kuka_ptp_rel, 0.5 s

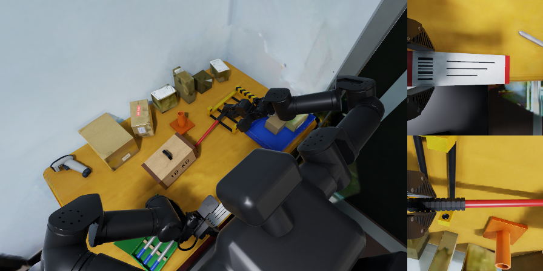R joints -42 -92 72 -115 12 15 17, 500 -418 101, 71 7 -70, 66 27 70, 22. L joints -106 29 -140 -140 89 27 24, 170 16 24, 0 -37 -93, -100 0 0, 56. Camera 21 188 1002, 41 -38 -83, -68 -73 0

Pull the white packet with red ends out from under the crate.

R: PTP_REL {A1 0.00, A2 -0.06, A3 0.01, A4 -0.23, A5 0.04, A6 0.29, A7 0.06}
R: GRIP(0.0)
L: PTP_REL {A1 0.62, A2 -0.26, A3 -0.30, A4 0.49, A5 -0.42, A6 -0.08, A7 0.06}
L: GRIP(14.3)
